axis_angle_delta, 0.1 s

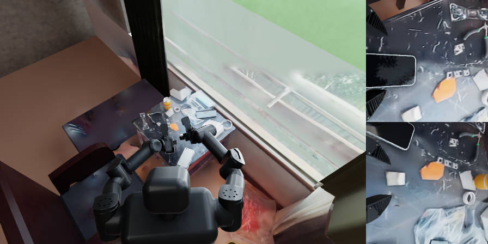R 618 -107 58, 49 21 -85, 38 -93 -1, 52. L 573 27 42, 47 3 -88, 7 -100 1, 87. Camera -170 -42 1420, 55 -3 -83, -7 -100 0

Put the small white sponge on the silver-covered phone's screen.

right position: 0.3 0.8 -0.8; rotation: -0.79 -0.54 -0.27 0.2; gripper: 5.1
left position: -1.4 3.9 3.5; rotation: -0.04 -0.39 -0.92 5.3; gripper: 8.8
